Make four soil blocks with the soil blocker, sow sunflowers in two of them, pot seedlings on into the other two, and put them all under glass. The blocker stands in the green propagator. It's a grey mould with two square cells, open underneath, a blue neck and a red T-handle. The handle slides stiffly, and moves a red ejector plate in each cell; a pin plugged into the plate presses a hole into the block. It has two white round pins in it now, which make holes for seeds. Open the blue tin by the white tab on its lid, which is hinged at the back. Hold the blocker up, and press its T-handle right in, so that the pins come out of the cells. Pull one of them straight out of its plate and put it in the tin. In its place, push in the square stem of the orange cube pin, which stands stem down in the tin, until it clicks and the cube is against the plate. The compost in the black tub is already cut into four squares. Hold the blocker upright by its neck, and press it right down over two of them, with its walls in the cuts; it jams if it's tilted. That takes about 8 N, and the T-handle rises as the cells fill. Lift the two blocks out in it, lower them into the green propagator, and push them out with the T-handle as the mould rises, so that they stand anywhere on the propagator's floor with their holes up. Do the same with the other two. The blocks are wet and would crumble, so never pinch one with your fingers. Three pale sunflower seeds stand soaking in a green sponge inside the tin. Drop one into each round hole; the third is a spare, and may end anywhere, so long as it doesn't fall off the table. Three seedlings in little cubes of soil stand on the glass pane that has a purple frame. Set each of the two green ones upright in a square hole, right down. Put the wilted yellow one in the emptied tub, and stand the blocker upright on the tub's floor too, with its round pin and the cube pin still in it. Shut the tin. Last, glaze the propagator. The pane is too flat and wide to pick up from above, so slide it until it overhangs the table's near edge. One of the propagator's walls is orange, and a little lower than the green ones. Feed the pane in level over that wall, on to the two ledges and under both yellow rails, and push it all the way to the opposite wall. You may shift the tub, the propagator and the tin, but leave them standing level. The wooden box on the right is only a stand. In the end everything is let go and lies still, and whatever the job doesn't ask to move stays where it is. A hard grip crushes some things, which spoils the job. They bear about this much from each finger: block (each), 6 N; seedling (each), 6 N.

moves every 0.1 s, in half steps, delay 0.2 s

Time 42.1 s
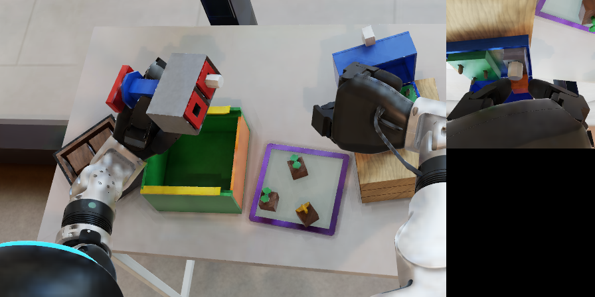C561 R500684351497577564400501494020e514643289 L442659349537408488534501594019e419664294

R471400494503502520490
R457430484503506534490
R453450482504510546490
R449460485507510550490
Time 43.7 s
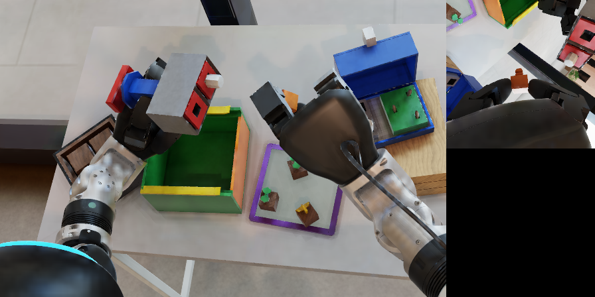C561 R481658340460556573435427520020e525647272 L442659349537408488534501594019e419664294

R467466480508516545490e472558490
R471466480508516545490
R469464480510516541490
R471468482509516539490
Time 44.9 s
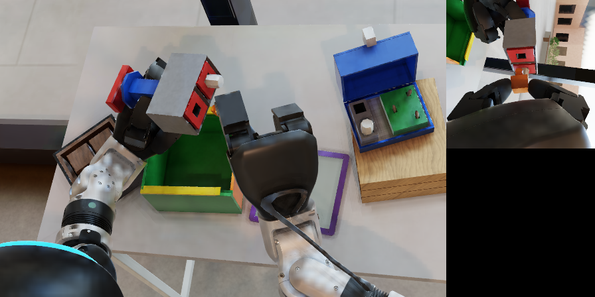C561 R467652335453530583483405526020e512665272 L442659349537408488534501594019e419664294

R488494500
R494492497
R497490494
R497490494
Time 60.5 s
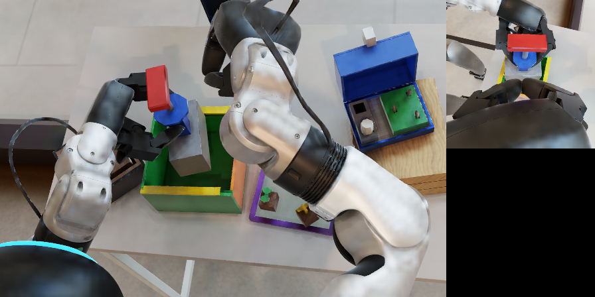C561 R463651346436576490487502599000e503639298 L446673345581558509489500599019e408666291

R458510502 L513546504
R452512502 L509534505
R470508504 L508524503
R478514503 L508510501
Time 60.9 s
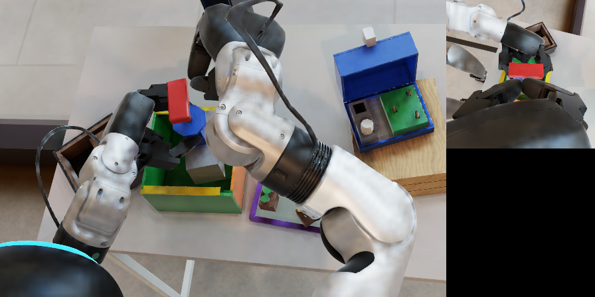C561 R458652346435575489486502599000e501640299 L448681346580559508490500599019e410668288

R484518504 L510502499
R486520504 L508498499
R490522501 L508500499
R490520501 L508500499
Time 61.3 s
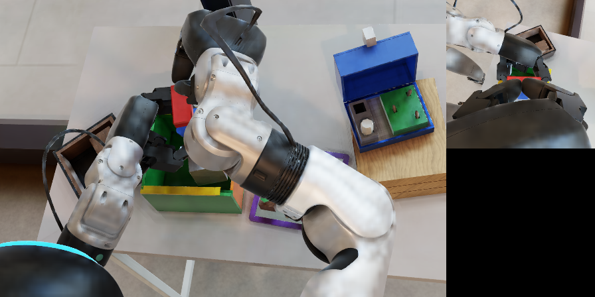C561 R453654346435576490487502599000e496641300 L448684346580559509490499599019e411669287

R490518499 L508498499
R490518501 L506498499
R492516501 L504498499
R494512501 L504498499
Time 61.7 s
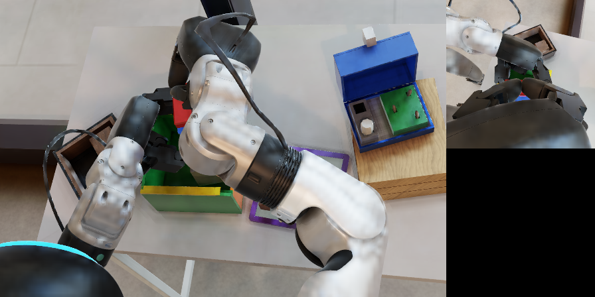C561 R451656346435576490487502599000e495643300 L449684346580559509490499599019e411669287

R498508500 L504498499
R500508500
R500506500
R500506498
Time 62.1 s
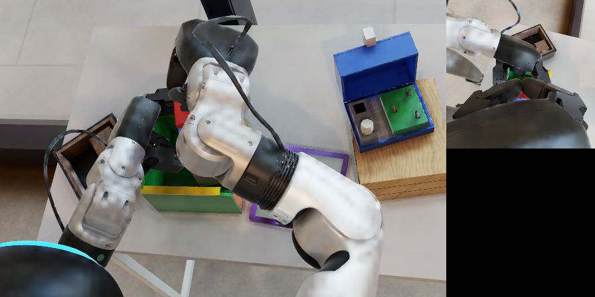C561 R450657347435576490487502599000e494643300 L449684346581559508490499600019e411669287

R500504500
hold
hold
hold
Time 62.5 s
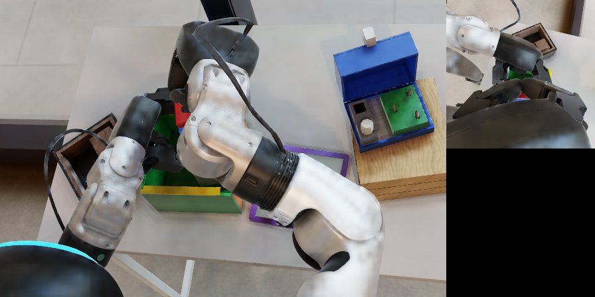C561 R450658347436576490488502599000e494644300 L449684346581559508491499600019e411669287

R498508500 L500502502502498500490
R498516502 L499506506
R499520504 L499510508506496499490
R501520506 L497512510506496499490
R499520506 L499508506
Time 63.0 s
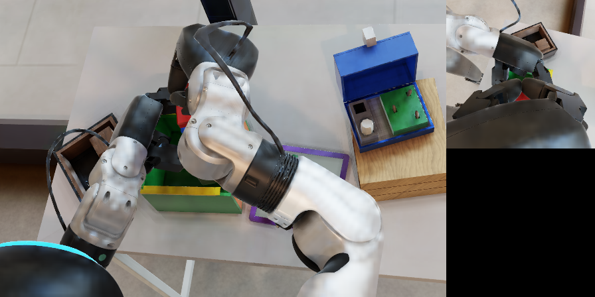C561 R450660347436576490487502599000e494645299 L449685346581558509490498599019e412669287

R499524504 L496506503
R501526504 L496504499
R500526502 L496506499
R502528502
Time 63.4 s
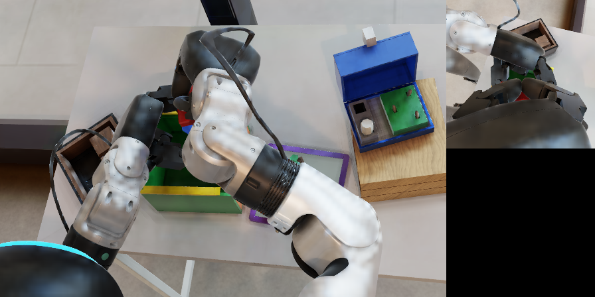C561 R450664347436576490487502599000e493647298 L450685348581558511489496599019e412669286

R504528501
R504524501
R504516501
R504516501
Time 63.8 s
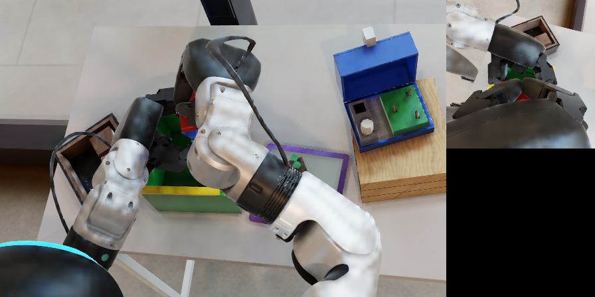C561 R449668347436576490486501599000e493650297 L449686347581558511489497599019e412670286

R506518501
R506522501
R504520501
R504514501
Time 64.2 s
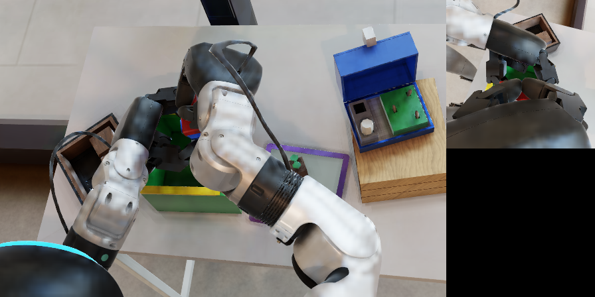C561 R449670348436576490486501599000e493651297 L449686347581558512489496599019e412670286

R504508499
R504506499
R504504499
R504504499
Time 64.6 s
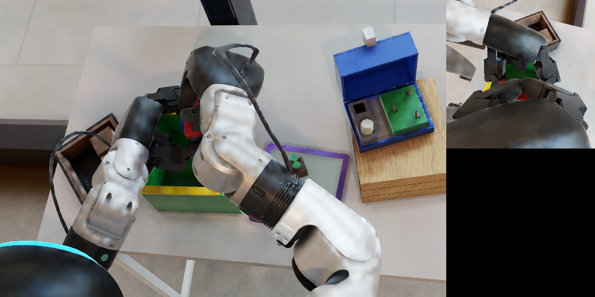C561 R450672348436576491487501599000e493652296 L449686347581558512489496599019e412669286

R504504499
R504504499
R504504499
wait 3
R506472501 L500488500
R510444501 L500478502
R522424499 L500468502
R524420495 L498468502
R524434495 L498474500
R533432491503494504500 L496456503
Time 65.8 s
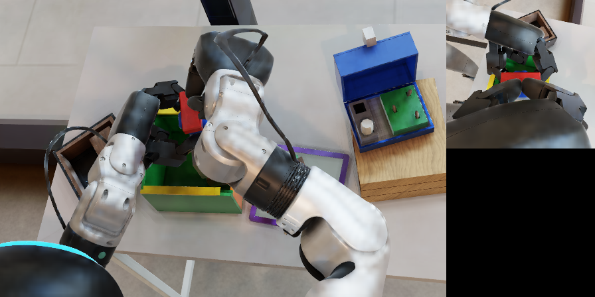C561 R455664348437577491490503599000e496647298 L450682348581557512489496599019e412669287

R551422489503494504500 L494434503498498502490
R535438491503494504500 L467442507498488502490
R503464494503492506500 L438466506498478500490
R487484496503492504500 L426484508498476500490
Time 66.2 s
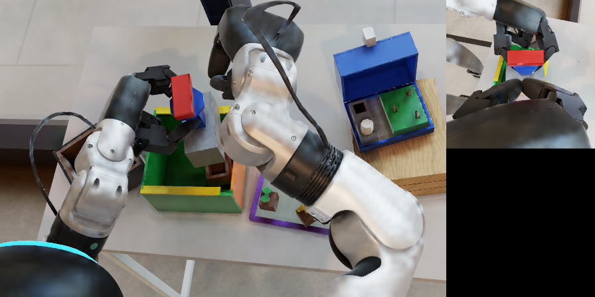C561 R464654348437578492491503600000e503641298 L449673348581557512489495599019e411666291

R488486498503494504500 L421486511498474500490
R490488499 L419490511498472500490
R490488499 L417494511498472500490
R494488501 L415502512498472500490
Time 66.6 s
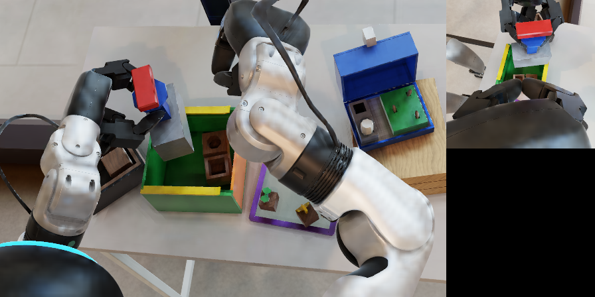C561 R465652347437577491489503599000e504640297 L439669349579557520479495598019e407664292

R496492501 L411506512498472500490
R498496500 L415508510498472500490
L419516511500474500490
L429524510498478500490
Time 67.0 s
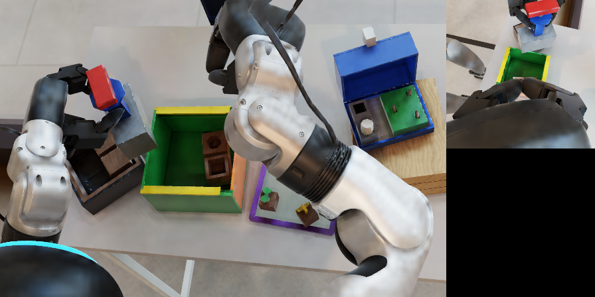C561 R464651347436576490487502599000e504639297 L424668351575557533462496592019e402664290

L435524509498480502490
L448520507498484502490
L464516503498488502490e505508491
L478522501498492500490e509510491
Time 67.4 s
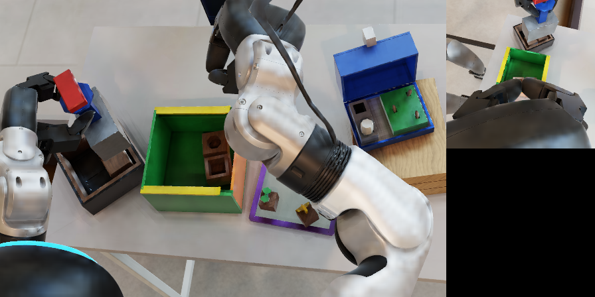C561 R464651347436576491487502599000e504639297 L413671353570557542451496587019e400666287

L484526500
L486528500
L488524502
L492524499
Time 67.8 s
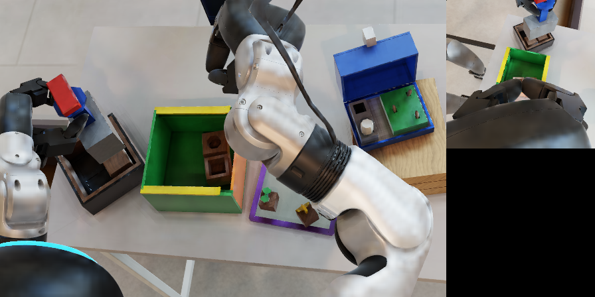C561 R464651347436576491487502599000e504639297 L410674353569557544448496586019e401667286

L492524499
L494524499
L494520499
L496514499
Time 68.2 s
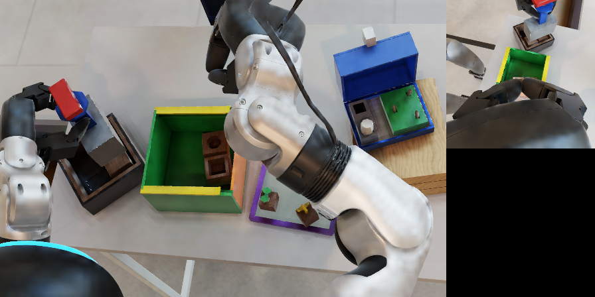C561 R464651347436576491487502599000e504639297 L410677353569557545448495585019e401668285

L496510499
L495508497
L495508497
L495508497
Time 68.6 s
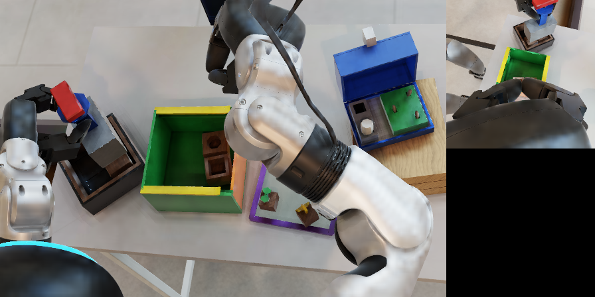C561 R464651347436576490487502599000e504639297 L409678354569557545448495585019e402668284

L496504499
L498504500
hold
hold
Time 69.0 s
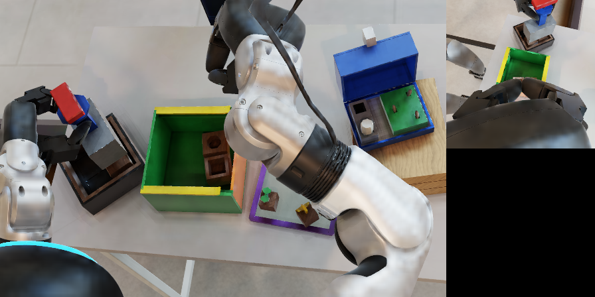C561 R464651347436576490487502599000e504639297 L409679353568557545448496585019e402668284

hold
hold
L500506498502500502490
L499512496
L499518496
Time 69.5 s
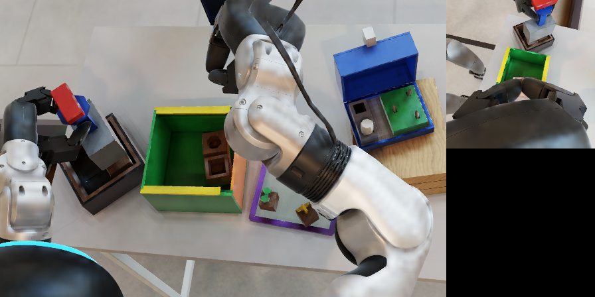C561 R464651347436576490487502599000e504639297 L409679353568558545447496585019e402668284

L502522498
L502526500
L502528500
L502532498
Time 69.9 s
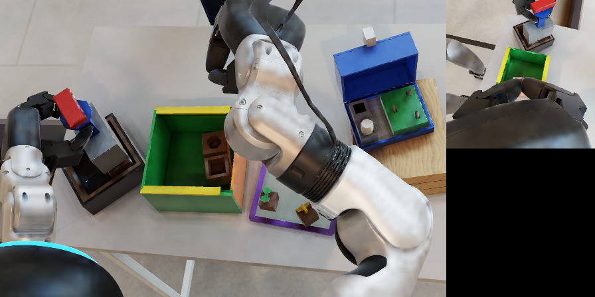C561 R464651347436576490487502599000e504639297 L409682353568558546448495585019e402670282

L502534498
L502536498
L501536496
L501538494
